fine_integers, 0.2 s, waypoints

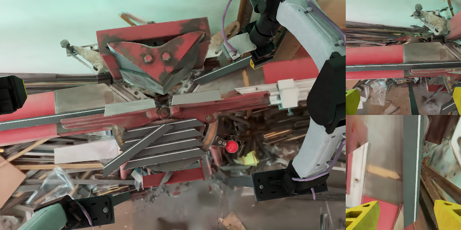R 382 -251 90, -6 7 -100, 96 29 -3, 55. L 272 353 326, 48 0 -87, -1 -100 -1, 94. Camera 58 24 824, 23 -3 -97, -14 -99 0
38247,-25067,9012,-18191,-24515,-361,5486,27200,35279,32574,-30389,179,-7862,9439

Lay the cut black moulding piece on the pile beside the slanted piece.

38911,-25557,9093,-18500,-24515,-632,5582,27200,35277,32577,-30389,179,-7864,9440
